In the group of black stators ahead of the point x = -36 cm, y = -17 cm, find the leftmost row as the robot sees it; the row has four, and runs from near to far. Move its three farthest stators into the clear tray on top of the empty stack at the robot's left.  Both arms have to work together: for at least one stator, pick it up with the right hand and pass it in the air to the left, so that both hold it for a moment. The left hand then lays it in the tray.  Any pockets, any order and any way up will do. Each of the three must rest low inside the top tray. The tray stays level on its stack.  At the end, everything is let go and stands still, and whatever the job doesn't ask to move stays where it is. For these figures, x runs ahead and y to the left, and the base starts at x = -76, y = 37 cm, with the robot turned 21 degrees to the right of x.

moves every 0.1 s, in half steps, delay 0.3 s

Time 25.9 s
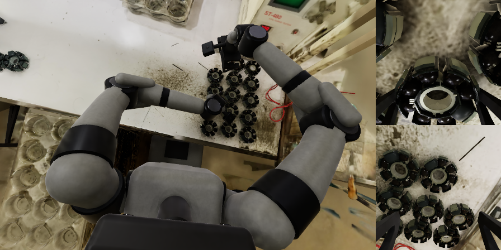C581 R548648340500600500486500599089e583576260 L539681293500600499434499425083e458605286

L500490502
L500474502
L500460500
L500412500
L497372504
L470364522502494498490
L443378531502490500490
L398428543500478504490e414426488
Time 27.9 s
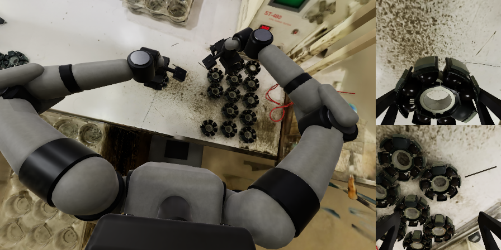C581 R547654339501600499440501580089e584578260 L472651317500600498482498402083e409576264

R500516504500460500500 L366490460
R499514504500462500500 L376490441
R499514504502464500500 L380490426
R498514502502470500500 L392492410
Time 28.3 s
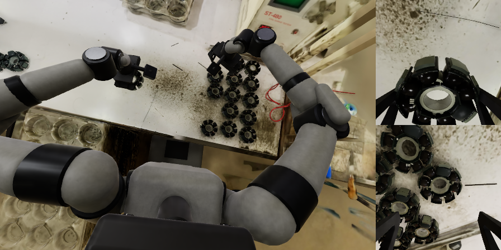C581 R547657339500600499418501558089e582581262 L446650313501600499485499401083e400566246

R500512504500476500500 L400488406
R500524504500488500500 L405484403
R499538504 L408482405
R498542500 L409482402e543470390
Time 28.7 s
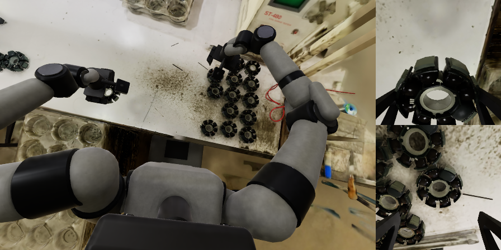C581 R547660339500600499408501538089e580584264 L425651295502600497485497401083e401554224

R502536502 L409484402e546480398
R502520504 L407484413505496505490
R501512506 L414486424507498505490
R501504506 L437510433
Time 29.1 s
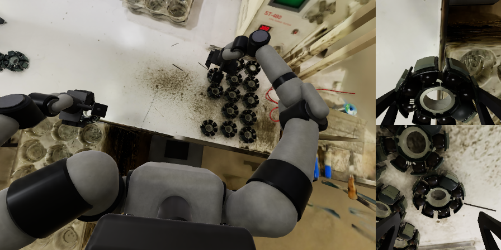C581 R547668338500600499407501536089e579588266 L409651273502600496485496401083e408546205

R503500506 L451524447
R503498506 L475532479
R503498506 L494540497
R503498506 L503536506
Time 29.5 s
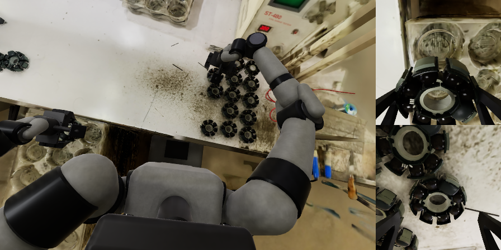C581 R546670338500600498407500536089e578589266 L395653259500600499486499401083e413545197

R503498506 L501528506
R502498504 L495518505
L495512505
L497504504
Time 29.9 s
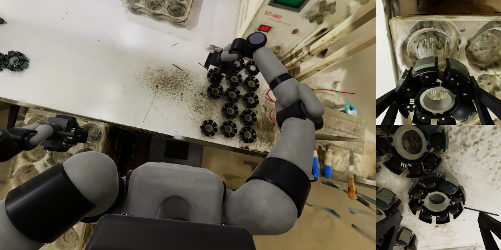C581 R546670339500600499407500536089e578589266 L395660258501600499486499401083e411546200

L497500504
L495496505
L497496504
L496496502
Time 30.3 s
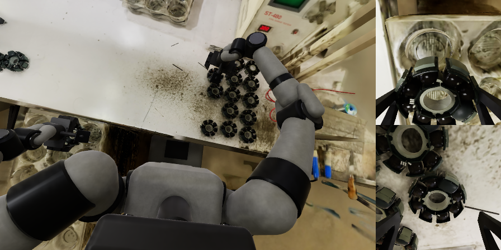C581 R547670339500600499407500536089e578589266 L395662258501600498485498401083e410546202

L497496504
L497496504
L498496502
L498496502
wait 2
R504502502 L505504505
R508506501 L511510507
R506514499 L511518505
R500518498 L512524499
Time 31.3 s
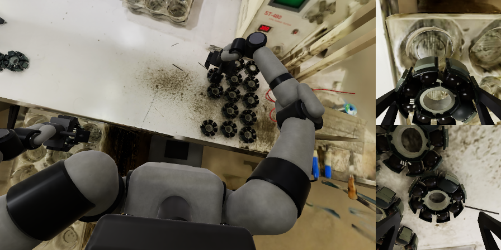C581 R547670340500600500407500537089e578590266 L394662259500600499486499401083e409547203

R496518497 L507536493
R496516497 L501542492
R498516496 L499544492
R500516498 L503540494
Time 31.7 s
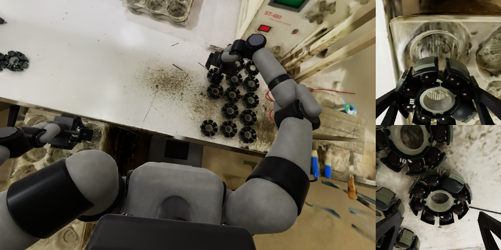C581 R548673340500600500407501537089e578591267 L395666260500600500486500401083e407548206

R500516498 L503534494
R498516496 L503530494
R498516496 L502526496
R498516496 L502524496
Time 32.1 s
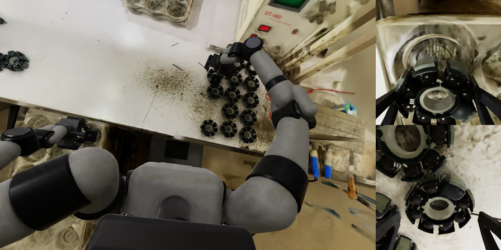C581 R548676340500600500407501538089e577593267 L395674260500600500486500401083e404551212

R500514498 L501520494
R498512498 L503520494
R498510496 L503520494
R498508496 L503518494
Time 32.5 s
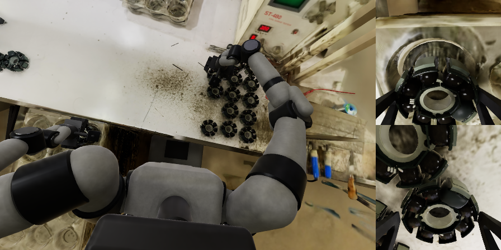C581 R548680340500600500407500537089e576595268 L395679260499600500485500401083e402553216

L503518494
L501518494
R498496498 L503520496
R498498498 L503520496
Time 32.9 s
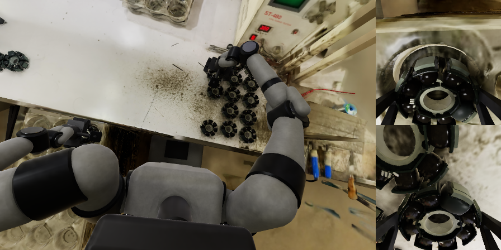C581 R548682340500600500407501537089e576596268 L395682260499600500484500401083e401555219

L503518494
L503514494
L503512494
L503510494
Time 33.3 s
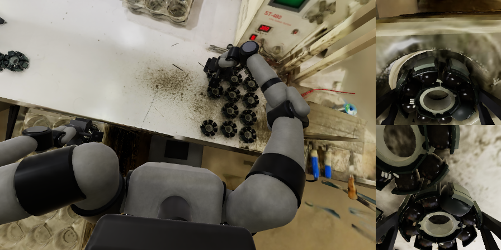C581 R548682340500600499407500537089e576596268 L395686260499600500484500401083e400557222

L501506494
L501502494
L501500494
L501500494
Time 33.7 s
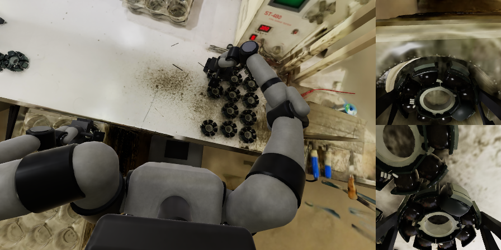C581 R547682340500600499407500537089e576596268 L395687260499600500484500401083e400558223

L501500494
L501500494
L502500496
hold
